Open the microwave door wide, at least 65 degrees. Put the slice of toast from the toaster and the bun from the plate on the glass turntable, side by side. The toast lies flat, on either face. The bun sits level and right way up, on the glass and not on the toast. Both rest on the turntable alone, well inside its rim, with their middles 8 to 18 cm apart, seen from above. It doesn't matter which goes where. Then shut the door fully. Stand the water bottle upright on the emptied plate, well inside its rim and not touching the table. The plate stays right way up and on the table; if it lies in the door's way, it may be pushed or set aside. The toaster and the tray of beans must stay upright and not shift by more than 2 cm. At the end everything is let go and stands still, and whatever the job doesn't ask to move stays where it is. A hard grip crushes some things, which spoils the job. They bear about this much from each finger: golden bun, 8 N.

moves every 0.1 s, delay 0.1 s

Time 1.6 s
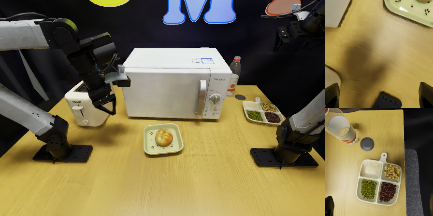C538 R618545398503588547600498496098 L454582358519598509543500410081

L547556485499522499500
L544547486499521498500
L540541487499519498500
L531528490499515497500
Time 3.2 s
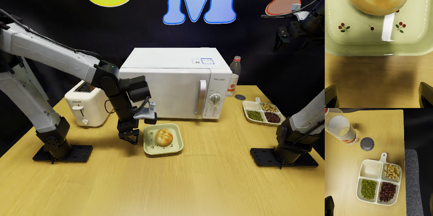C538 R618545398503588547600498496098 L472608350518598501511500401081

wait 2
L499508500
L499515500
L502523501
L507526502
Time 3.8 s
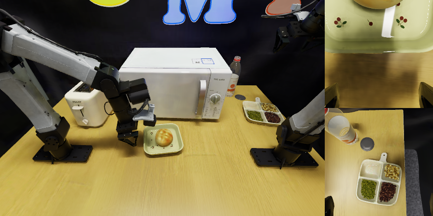C538 R618545398503588547600498496098 L471610350516599501511499401081

L518518504500501498500
L527509505500501497500
L534501511501509498500
L539494517501517497500
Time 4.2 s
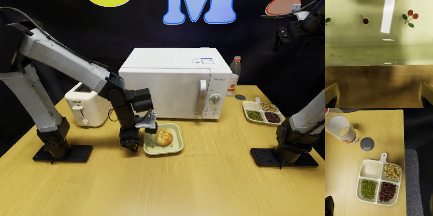C538 R618545398503588547600498496098 L472618350511599500509499400081

L543491521501528499500
L540493524501535502500
L541495521502540504500
L540496517502543505500
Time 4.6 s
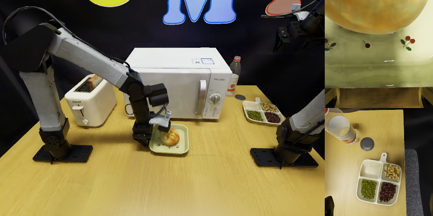C538 R618545398503588547600498496098 L485617356510599498484499401081

L539496511503545506500
L538497508503545506500
L537497503503545505500
L536498499503545504500
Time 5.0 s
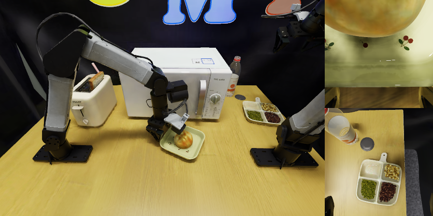C538 R618545398503588547600498496098 L500617360506600497446501416081

L536498487501543503500
L536498478500540502500
L531499464496528499500
L527499453492517498500
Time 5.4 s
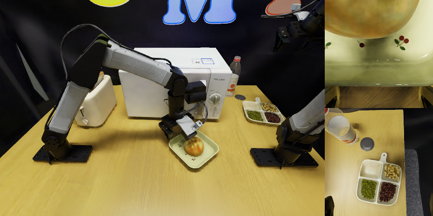C538 R618545398503588547600498496098 L514617357505600497417502444081

L523499447488508497500
L525499446487503496500
L524499451487500496500
L524499456488498496500
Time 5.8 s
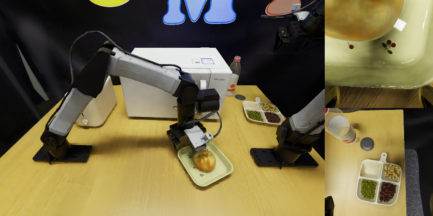C538 R618545398503588547600498496098 L521616341507599488410501456081

L522499464489497496500
L520499469490497497500
L516499476492497497500
L515499481493497497500
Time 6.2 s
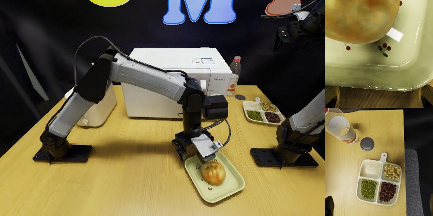C538 R618545398503588547600498496098 L525616331509598480410500456081

L511499487495498498500
L510499492496498498500
L509500494497498499500
L507500496497498499500
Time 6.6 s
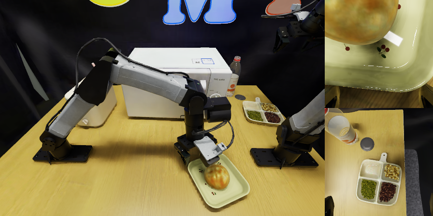C538 R618545398503588547600498496098 L527616328510597478411499455081

L507500496497499499500
L506500496497499499500
L505500497
L503500498
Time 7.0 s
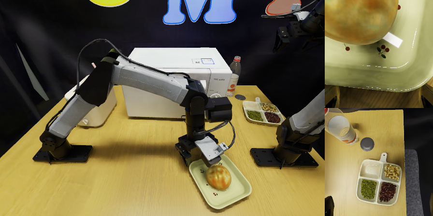C538 R618545398503588547600498496098 L528616327511597476411499454081

L503500499
L502500499
L502500500
hold
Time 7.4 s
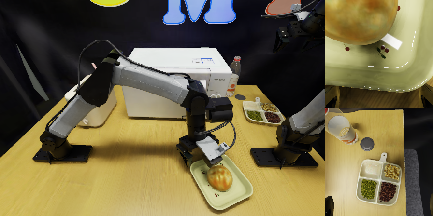C538 R618545398503588547600498496098 L528616326511596475411499454081

hold
L498488504501500500495
L496476507501500500495
L491452513500493498495
L485433518500487496495
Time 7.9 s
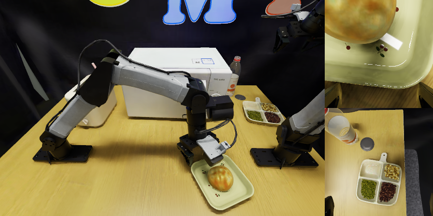C538 R618545398503588547600498496098 L529614326512596475411499454076

L480423521500475492495
L478418524500466488495
L480432525500460487495
L489447526500458487495
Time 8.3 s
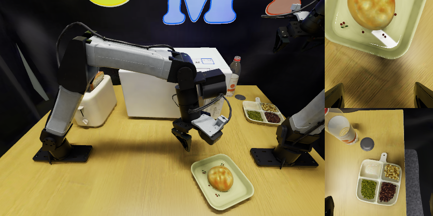C538 R618545398503588547600498496098 L524594330524594477423504436070

L498463531500456487495
L502470535500454487495
L505472538501453486495
L508469540502452484495
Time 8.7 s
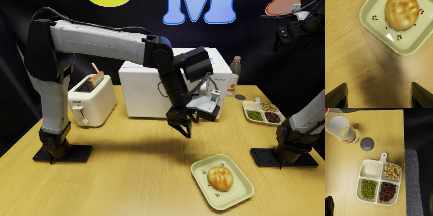C538 R618545398503588547600498496098 L522584335539591489454508411063

L510469541502452482495
L510470541502452482495
L509473541502453482495
L509473542502452482495
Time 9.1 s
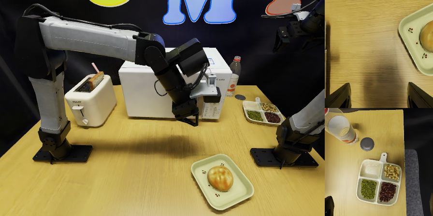C538 R618545398503588547600498496098 L525580344550586508497511401057

L509473543503452481495
L509473542503452481495
L511474541503453481495
L512477541503454482495
